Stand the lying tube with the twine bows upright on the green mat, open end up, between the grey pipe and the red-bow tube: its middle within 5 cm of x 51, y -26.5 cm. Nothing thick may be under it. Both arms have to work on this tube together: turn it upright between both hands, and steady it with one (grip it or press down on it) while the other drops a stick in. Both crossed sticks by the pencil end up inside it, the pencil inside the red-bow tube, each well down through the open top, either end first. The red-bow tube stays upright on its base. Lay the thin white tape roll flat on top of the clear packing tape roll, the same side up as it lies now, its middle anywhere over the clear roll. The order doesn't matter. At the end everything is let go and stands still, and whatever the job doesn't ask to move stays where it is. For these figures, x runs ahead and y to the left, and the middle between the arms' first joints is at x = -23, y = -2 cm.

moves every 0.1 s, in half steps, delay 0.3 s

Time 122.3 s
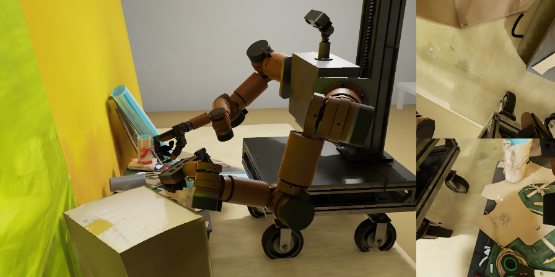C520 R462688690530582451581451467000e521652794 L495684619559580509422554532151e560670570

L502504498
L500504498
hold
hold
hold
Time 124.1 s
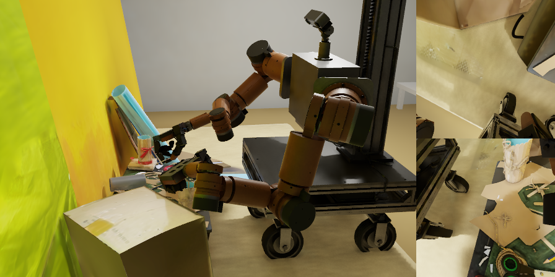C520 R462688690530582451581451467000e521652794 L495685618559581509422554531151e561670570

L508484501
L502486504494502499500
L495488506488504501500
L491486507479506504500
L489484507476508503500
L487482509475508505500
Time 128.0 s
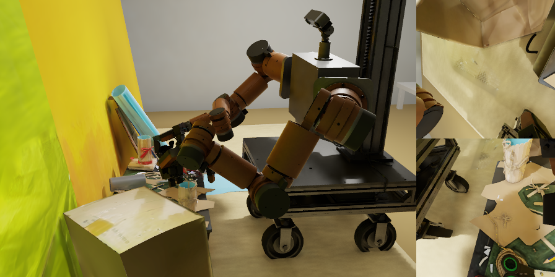C520 R462688690530582451581451467000e521652794 L492681622554580474421559519151e547659569

L500504500
hold
hold
hold
hold
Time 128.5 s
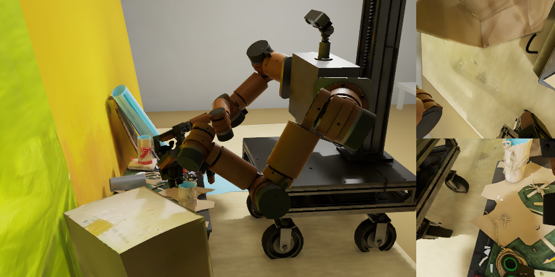C520 R462688690530582451581451467000e521652794 L492681622554580474421559519151e547660569

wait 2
R502500498498502498500e500500500
R505498492491502493500e500500500
R510498483483504486500e500500500
R516496478478506480500e498498498
R521492470473508473500e498498498
R522488464467512466500e498496496
R524480458462514460500e498496496
R526474459458516455500e498496498
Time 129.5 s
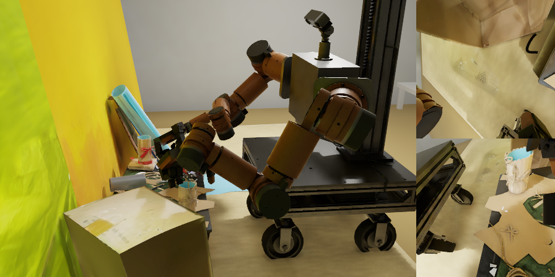C520 R465688686537569438572437473000e521652794 L492681622554580474421559519151e547660569

R527468457453518451500e496496500
R524462458451520447500e496496498
R520458462454524443500e496496496
R518456462454526439500e497494494
R516454465452528437500e496496496
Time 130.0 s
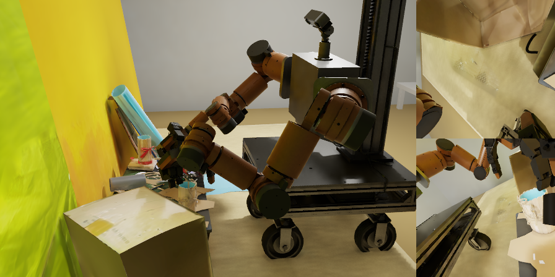C520 R471681674545519413535406497000e520651793 L492681622554580474421559519151e547660569

R513454471455528433500e496496496
R510458477459528431500e496496496
R510462481461528430500e496496496
R512468483465528430500e496496496
R513474487469526430500e497494494
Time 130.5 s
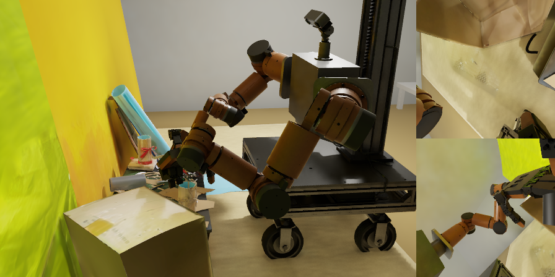C520 R475669665512459410480410539000e520650792 L492681622554580474421559519151e547660569

R517478488473524431500e496496496
R519484490479522433500e497496494
R525488491481518436500e498496496
R527490493484516440500e498496498
R529492495487514446500e498496498
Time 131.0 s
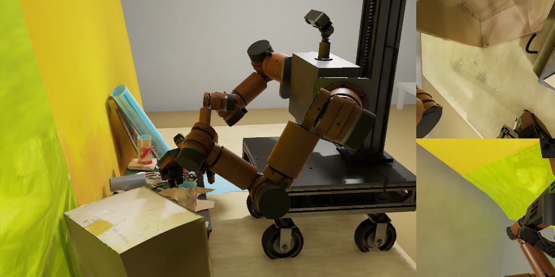C520 R479662662454445430447454571000e519648791 L492681622554580474421559519151e547660569

R531494493491510453500e498498498
R529496495492506459500e498498496
R523496496493506467500e498498498
R518498498497504476500e498498498
R512498497499502488500e500498498
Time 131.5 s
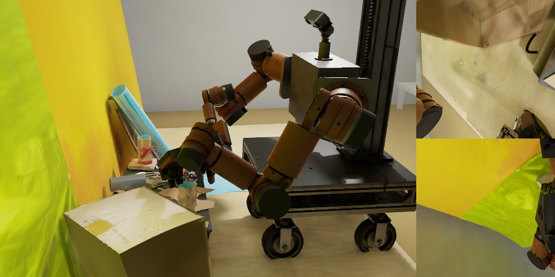C520 R486660660423470444443493582000e518648790 L492681622554580474421559519151e547660569

R504498498e500500498
hold
hold
hold
hold
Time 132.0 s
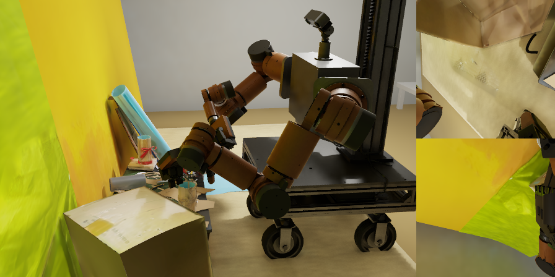C520 R489659660417481447446503584000e518647789 L492681622554580474421559519151e547660569

R497504490
R494506477
R494504479
R494510483
R492516483
R490518483
R493514485
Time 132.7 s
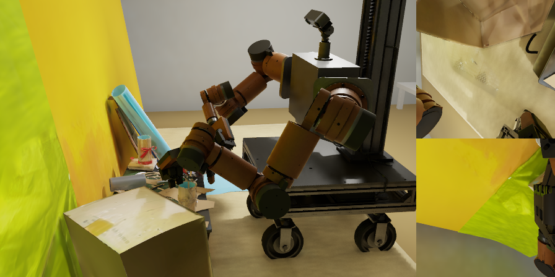C520 R488660656417481447446503584000e518646786 L492681622554580474421559519151e547660569

R497518492
R498526496
R498530496
R498526496e498496498
R500524496e498496500
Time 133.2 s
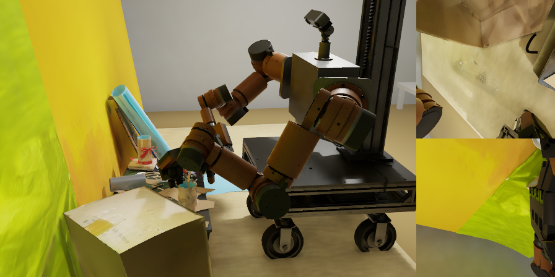C520 R486665652417481447446503584000e520645783 L492681622554580474421559519151e547660569

R498522496
R500520496
R500518498
R500518498
R500516498
